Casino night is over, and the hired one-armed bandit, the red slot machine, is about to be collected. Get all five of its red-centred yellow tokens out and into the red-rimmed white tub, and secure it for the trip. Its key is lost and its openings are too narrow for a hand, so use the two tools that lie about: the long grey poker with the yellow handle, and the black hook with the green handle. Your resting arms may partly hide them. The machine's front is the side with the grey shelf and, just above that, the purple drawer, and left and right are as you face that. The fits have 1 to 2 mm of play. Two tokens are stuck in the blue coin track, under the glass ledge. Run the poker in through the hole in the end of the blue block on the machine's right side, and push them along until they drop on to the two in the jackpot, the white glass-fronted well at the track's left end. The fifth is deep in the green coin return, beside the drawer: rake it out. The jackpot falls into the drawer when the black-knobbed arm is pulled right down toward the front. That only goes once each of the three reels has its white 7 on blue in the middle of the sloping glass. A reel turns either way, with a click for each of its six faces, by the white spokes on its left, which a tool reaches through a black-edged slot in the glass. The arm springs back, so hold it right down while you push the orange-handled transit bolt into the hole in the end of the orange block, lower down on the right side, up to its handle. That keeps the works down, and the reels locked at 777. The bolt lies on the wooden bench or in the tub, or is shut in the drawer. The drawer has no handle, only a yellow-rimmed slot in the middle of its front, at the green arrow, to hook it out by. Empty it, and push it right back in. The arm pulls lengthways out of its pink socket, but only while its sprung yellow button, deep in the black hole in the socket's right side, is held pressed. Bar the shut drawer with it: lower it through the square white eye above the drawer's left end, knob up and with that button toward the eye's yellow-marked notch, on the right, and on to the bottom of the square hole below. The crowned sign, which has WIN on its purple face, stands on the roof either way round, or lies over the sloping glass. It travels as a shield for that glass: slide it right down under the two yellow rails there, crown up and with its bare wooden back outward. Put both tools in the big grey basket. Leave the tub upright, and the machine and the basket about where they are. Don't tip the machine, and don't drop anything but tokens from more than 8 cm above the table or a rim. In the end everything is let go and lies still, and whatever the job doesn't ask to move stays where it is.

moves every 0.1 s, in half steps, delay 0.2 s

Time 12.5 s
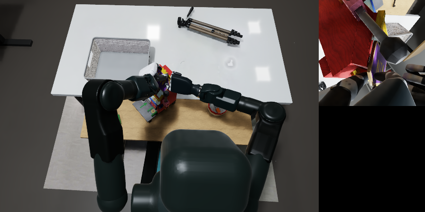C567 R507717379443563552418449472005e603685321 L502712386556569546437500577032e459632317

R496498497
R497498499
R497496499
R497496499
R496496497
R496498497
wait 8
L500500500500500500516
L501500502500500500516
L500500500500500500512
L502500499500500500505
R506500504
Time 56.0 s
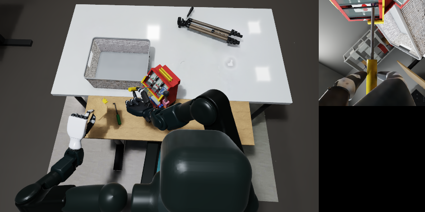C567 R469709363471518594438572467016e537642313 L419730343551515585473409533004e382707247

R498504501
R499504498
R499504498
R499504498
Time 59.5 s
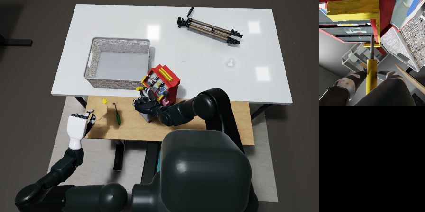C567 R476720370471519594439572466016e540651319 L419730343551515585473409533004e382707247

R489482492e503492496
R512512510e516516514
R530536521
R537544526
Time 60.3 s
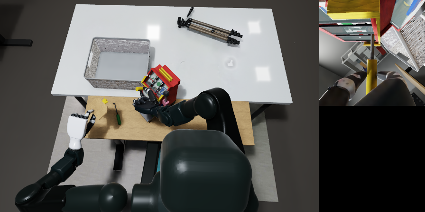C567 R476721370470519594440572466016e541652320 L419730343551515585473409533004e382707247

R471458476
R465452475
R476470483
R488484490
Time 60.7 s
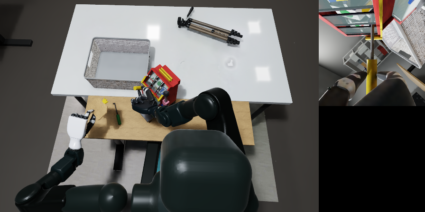C567 R473716368472519594438571467016e540649318 L419730343551515585473409533004e382707247

R498496496
hold
hold
hold
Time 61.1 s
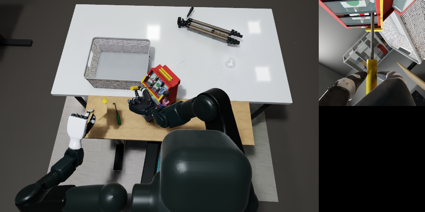C567 R471713366471518594438571467016e539647317 L419730343551515585473409533004e382707247

R511514508
R521528516
R530540521
R533544522
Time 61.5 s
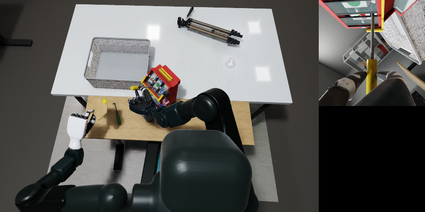C567 R472714367471518594439572467016e539648317 L419730343551515585473409533004e382707247

R523528515
R513514509
R487482491
R470460475
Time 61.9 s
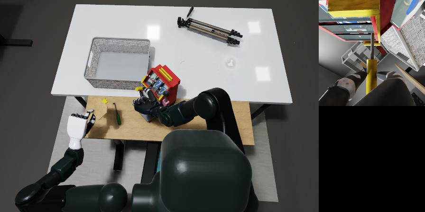C567 R476721369470519594440572466016e541651319 L419730343551515585473409533004e382707247

R457442466
R451436464
R465436492
R478436519
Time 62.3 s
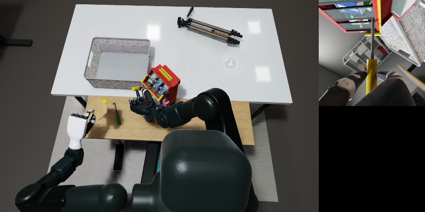C567 R471714366472520594438571467016e539647317 L419730343551515585473409533004e382707247

R497436553
R507434570
R513452558504502505490
R514472538504504503490
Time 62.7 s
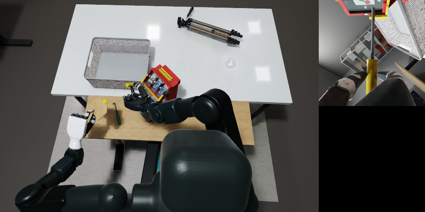C567 R467705369470521593441572464016e538642313 L419730343551515585473409533004e382707247

R510492520
R508496516
R507494519
R507494519
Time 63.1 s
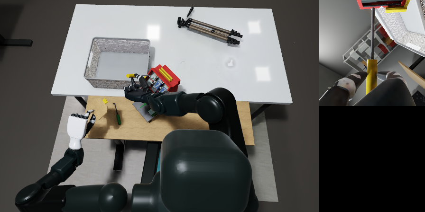C567 R468700375471519594439572466016e541641314 L419730343551515585473409533004e382707247

R507498514
R506500508
R504500503
hold
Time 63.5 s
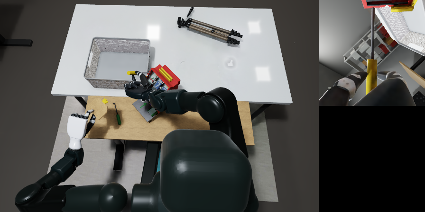C567 R469699378471519594439572467016e541641314 L419730343551515585473409533004e382707247

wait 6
R504502505
R507504510
R507502510
R503500505
hold
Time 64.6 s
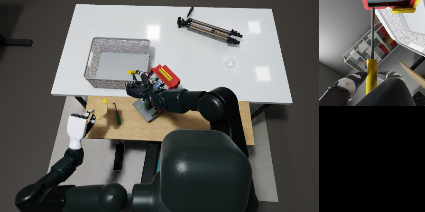C567 R470699379471519594439572467015e542641314 L419730343551515585473409533004e382707247

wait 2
R504504503
R507508505
R507508505
R507508505
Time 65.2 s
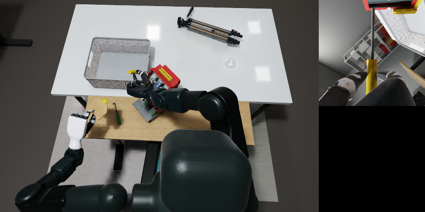C567 R470700380471519594439572467015e543642315 L419730343551515585473409533004e382707247

R508508507
R508506507
R504502505
hold
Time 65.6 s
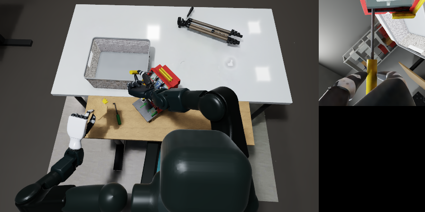C567 R472701380471519594440572466015e543643316 L419730343551515585473409533004e382707247

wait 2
R509508509
R519520515
R526530521
R526532521
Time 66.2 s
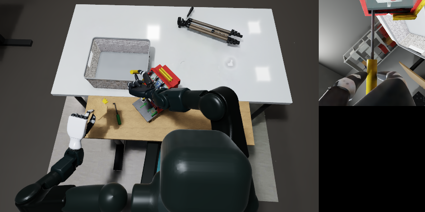C567 R472702381471519594440572467015e544644317 L419730343551515585473409533004e382707247

R526530521
R526530521
R519520515
R511510508
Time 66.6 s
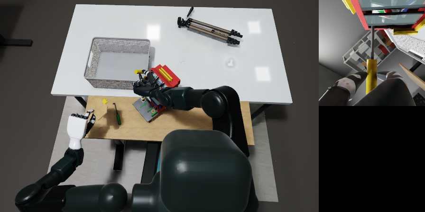C567 R476707385470519594440572467015e546647319 L419730343551515585473409533004e382707247

R488484488
R469462473
R457446466
R454440465
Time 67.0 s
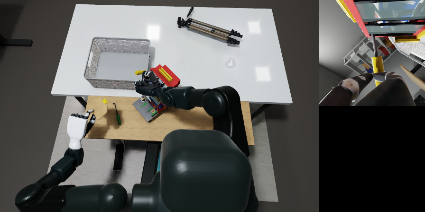C567 R478708386472519594439572467000e547648320 L419730343551515585473409533004e382707247

R453444463e480464472
R455444462
R473464476
R488484488
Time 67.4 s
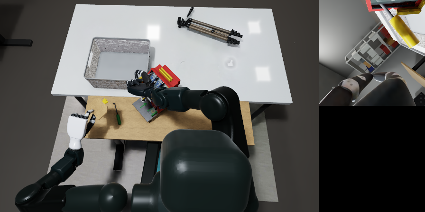C567 R470697380472519594438571468000e544642315 L419730343551515585473409533004e382707247

R496498495
R497504495
R498506496
R498504496
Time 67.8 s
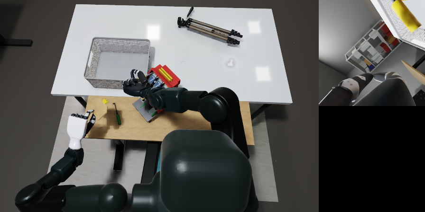C567 R468693378471517594438572468000e542639313 L419730343551515585473409533004e382707247

R498504496
R499504498
R501504497
R500504496
R498502496
hold
R499504498
R499504498
R499504498
R507510492497490486514
R514518487496482473508
R523516487499480470509
R524510486501480470509
R528514484501480470515
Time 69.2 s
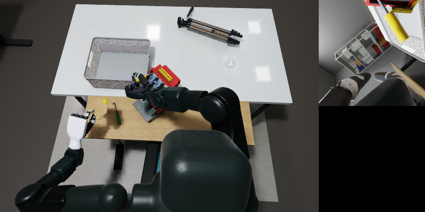C567 R469699376466525591452578460004e543638312 L419730343551515585473409533004e382707247

R527522482500478469513
R526528485502478468518
R522532491503480470514
R515536499504482471511
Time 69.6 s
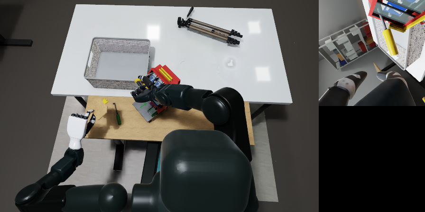C567 R474704372459533585477586455019e544635311 L419730343551515585473409533004e382707247

R507534505505484473507
R500530504504486480505e495520512
R495526504502488486500e499522516
R498524510499494489500
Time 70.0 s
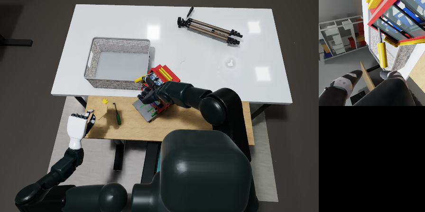C567 R477710372455539581500590457029e542636311 L419730343551515585473409533004e382707247

R499520512500494491500
R496518506502492490500
R498520505502494490500
R496518506500494491500e500520513
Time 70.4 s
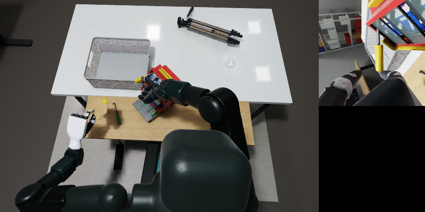C567 R477713374454541579509590458029e542639313 L419730343551515585473409533004e382707247

R496518506500494491500e503522514
R498512505
R502508504
hold
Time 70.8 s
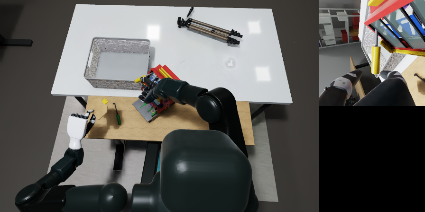C567 R477716375453543577516590460029e541642314 L419730343551515585473409533004e382707247

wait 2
R493512512500504500500
R489520523498506501500
R490520516
R490520512496504502500
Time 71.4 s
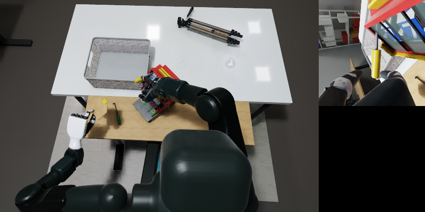C567 R476717378455543578516590460029e540644315 L419730343551515585473409533004e382707247

R490518512
R490516512
R492514506
R495512507
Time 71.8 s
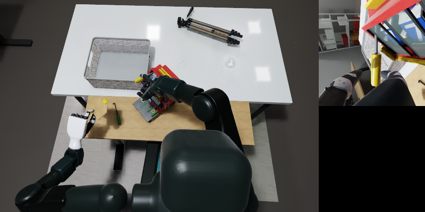C567 R475719381456543579514590459029e538648317 L419730343551515585473409533004e382707247

R493510508e503520510
R494512510e503522512
R495512512
R499510507
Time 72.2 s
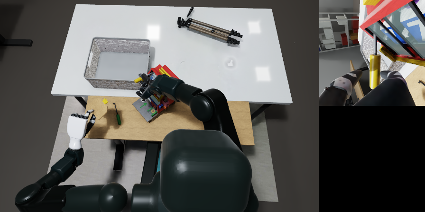C567 R473721383456543579514590459029e538651318 L419730343551515585473409533004e382707247

R497506499
R498504496500500500468
R497502499500500500468
R497500499500500500488
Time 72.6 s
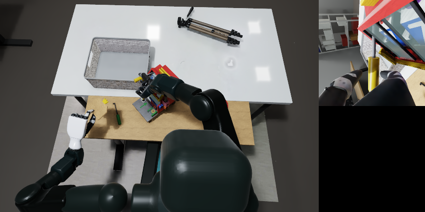C567 R473722385457543579514590458023e538653319 L419730343551515585473409533004e382707247

R496502497500498500488
R498502496498498501488
hold
hold
R498502496
R498502496
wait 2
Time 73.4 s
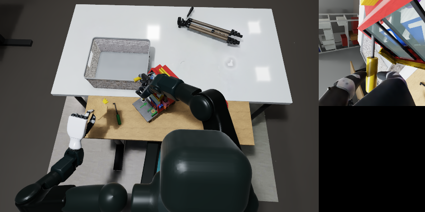C567 R473722384456543579514590458016e538653319 L419730343551515585473409533004e382707247

hold
R488498495
R479496488
R472496485
R467494478
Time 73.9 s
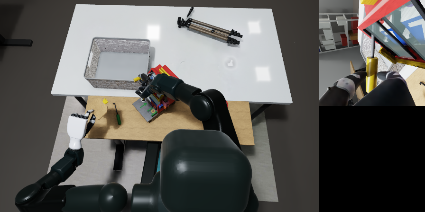C567 R473722384457544579514590458016e537653319 L419730343551515585473409533004e382707247

R460494473
R461492475
R458490474
R463488478
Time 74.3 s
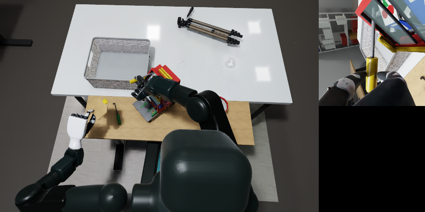C567 R467722381456544578513589457016e534654318 L419730343551515585473409533004e382707247

R467488483
R480490492
R486490494
R487490495
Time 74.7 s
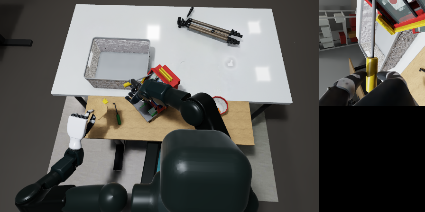C567 R461721376455545578514589457016e530653316 L419730343551515585473409533004e382707247

R483490493
R486490494
R486490494
R486490494
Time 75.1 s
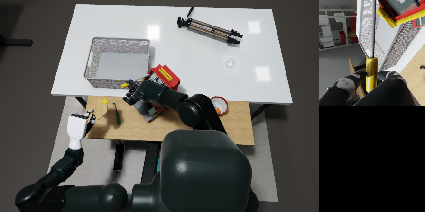C567 R458721375455545578514589457016e528653315 L419730343551515585473409533004e382707247

R488490495e497502499
R495492498e501502502
R502496504
R505498506
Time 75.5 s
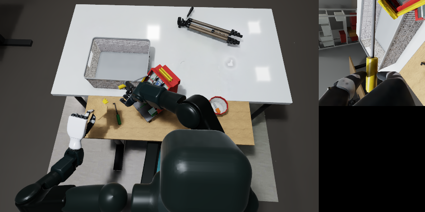C567 R455719373455544578514589457016e527653314 L419730343551515585473409533004e382707247

R505498506
R505498506
R505498506
R505498506
R503498505
R502498504
hold
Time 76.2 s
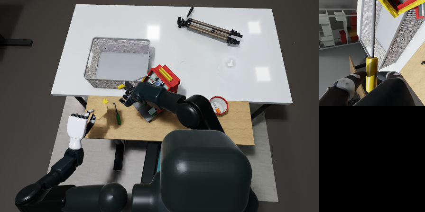C567 R455719373455544578514589457016e527653314 L419730343551515585473409533004e382707247

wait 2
R505478502498502514490
R511458504494502529490
R522446509490502538490
R531444518488504539490
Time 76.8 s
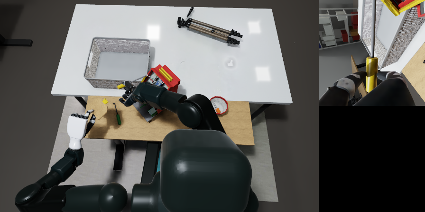C567 R454717372453542577509590457016e529653315 L419730343551515585473409533004e382707247

R538450519488504539490
R540454518488504539490
R544460521488504539490
R547462524488504539490
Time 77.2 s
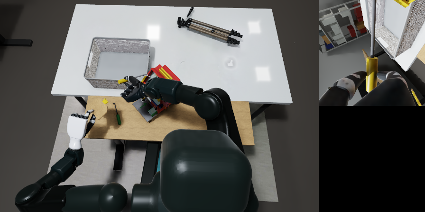C567 R458707374443533575487586451016e542650319 L419730343551515585473409533004e382707247

R552468524488504539490
R554472525488504539490
R538486519492504524490e562536519
R522498514495504509490e535524512
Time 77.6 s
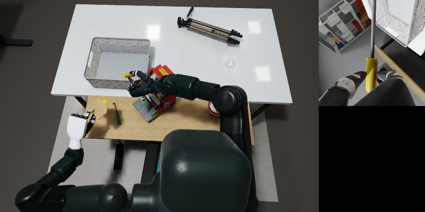C567 R464700376436524573467578446016e555652323 L419730343551515585473409533004e382707247

R512504505
R504502500
hold
hold
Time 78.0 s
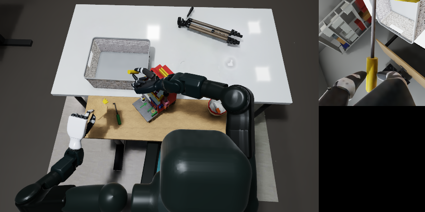C567 R469698379435520574458572444016e563656325 L419730343551515585473409533004e382707247

R496498497
R496498497
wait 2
R504500503
R511500508
R512506507
R514508511
R512508510e518524509
R509508509e518528509
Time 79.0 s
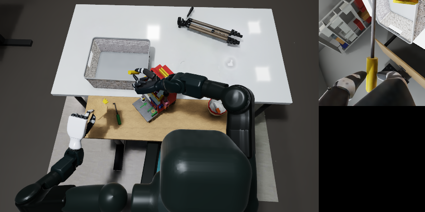C567 R469699379435520573459571443016e564657326 L419730343551515585473409533004e382707247

R514514511
R514516511
R508506507
R504502505
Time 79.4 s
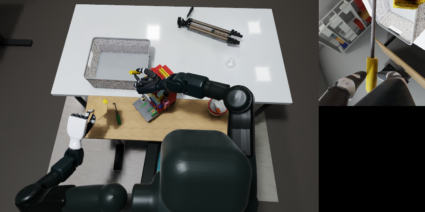C567 R470700379434520573459572443016e566660327 L419730343551515585473409533004e382707247

hold
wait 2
R510504506
R514508511
R522520518
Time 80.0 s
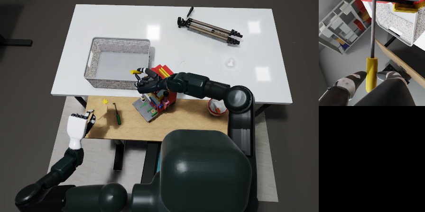C567 R471701380435520573459571444016e567661327 L419730343551515585473409533004e382707247

R526530521
R528536522e522542509
R528536520e522544509
R520528515
